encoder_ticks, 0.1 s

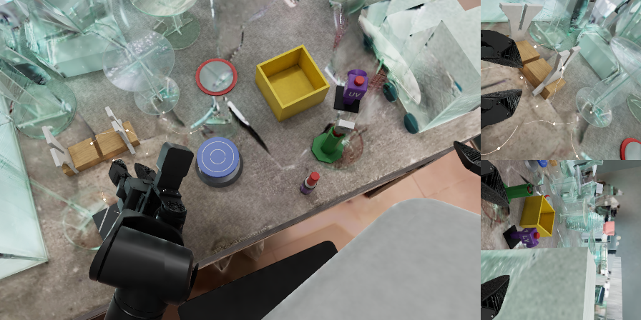R joints 49 -12 -50 -118 -32 3 58, 267 -442 185, 88 38 -28, 40 -92 1, 92. L joints -10 24 -34 -131 8 88 26, 471 185 83, 77 16 -62, -33 -72 -60, 30. Camera 171 56 836, 28 -12 -95, -38 -92 0
2605,1906,1476,700,1681,2081,2710,92,1939,2323,1657,562,2137,3047,2340,30

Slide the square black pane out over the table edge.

2605,1906,1476,700,1681,2081,2710,92,1903,2301,1794,627,2557,3065,2629,44
